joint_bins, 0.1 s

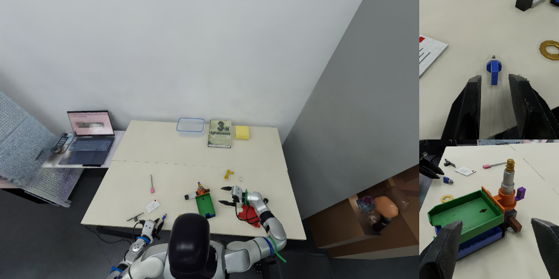R joints -38 -69 50 8 61 -16 57, 283 -100 128, 18 95 -26, 98 -18 1, 60. L joints 45 58 -4 -18 -40 -19 -10, 173 224 30, 82 -35 -46, -40 -92 -1, 22. Camera -48 -63 1021, 62 3 -79, 2 -100 -2

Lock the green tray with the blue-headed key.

128 128 128 128 128 128 128 188 124 127 126 128 128 130 129 69
